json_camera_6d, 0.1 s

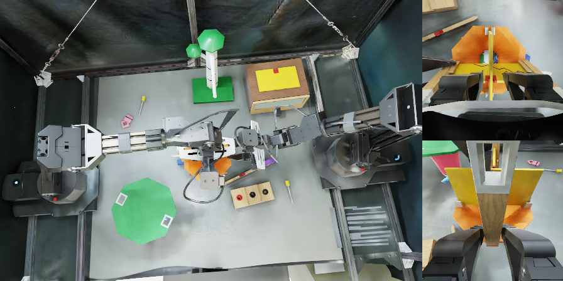R 60 40 950, -81 24 53, -10 -95 28, 20. L -14 41 886, -5 29 95, -99 8 -7, 26. Camera 1019, -1 -28 -96
{"right": {"position": [0.060, 0.040, 0.950], "rotation": [-0.573, -0.176, -0.800, -0.098, -0.955, 0.280], "gripper": 0.020}, "left": {"position": [-0.014, 0.041, 0.886], "rotation": [0.094, 0.953, -0.288, -0.994, 0.075, -0.073], "gripper": 0.026}}

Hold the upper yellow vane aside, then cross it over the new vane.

{"right": {"position": [0.059, 0.040, 0.950], "rotation": [-0.573, -0.176, -0.800, -0.098, -0.955, 0.280], "gripper": 0.000}, "left": {"position": [-0.009, 0.041, 0.876], "rotation": [0.094, 0.953, -0.289, -0.995, 0.085, -0.042], "gripper": 0.026}}
